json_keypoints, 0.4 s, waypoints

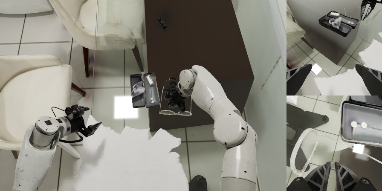R 530 -107 12, -8 33 -94, 97 25 0, 9. L 448 242 115, 45 -54 -71, -77 -64 0, 82. Camera 72 13 1181, 40 1 -92, -3 -100 -2
{"right": {"points": [540.5, -147.1, 125.1, 516.1, -110.7, 12.4, 544.5, -103.3, 12.5]}, "left": {"points": [394.3, 306.7, 200.2, 409.1, 208.8, 115.2, 487.8, 274.3, 115.1]}}

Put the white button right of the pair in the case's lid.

{"right": {"points": [541.1, -147.5, 147.3, 519.1, -110.7, 34.5, 542.9, -104.5, 34.6]}, "left": {"points": [394.4, 306.7, 200.2, 409.0, 208.8, 115.2, 487.7, 274.3, 115.0]}}
